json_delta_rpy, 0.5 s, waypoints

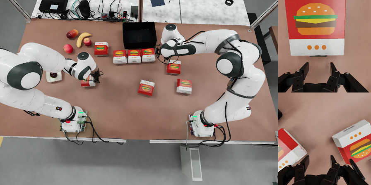R 508 -195 102, -4 -2 -100, -55 -84 4, 60. L 317 358 46, -1 0 -100, 100 4 -1, 59. Camera -143 -2 1133, 30 0 -95, 3 -100 1

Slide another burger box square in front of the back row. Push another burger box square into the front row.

{"right": {"position": {"x": -18.8, "y": -18.9, "z": 11.1}, "rotation": {"roll": 0.5, "pitch": -2.3, "yaw": -28.9}}, "left": {"position": {"x": 0.7, "y": -0.1, "z": -19.4}, "rotation": {"roll": 0.1, "pitch": -0.8, "yaw": 1.0}}}
